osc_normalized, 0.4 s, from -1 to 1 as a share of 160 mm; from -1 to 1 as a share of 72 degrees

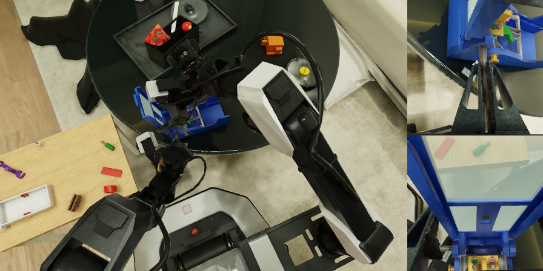R 465 -25 135, 7 82 -57, 100 -7 1, 84. L 392 -49 68, 73 -38 -56, -7 -87 50, 7. Camera 157 -33 742, 31 -13 -94, -39 -92 0

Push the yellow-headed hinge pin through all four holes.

[0.017, -0.012, -0.009, -0.002, -0.008, -0.005, -0.40, -0.006, -0.007, -0.008, -0.001, 0.000, -0.004, 1.00]
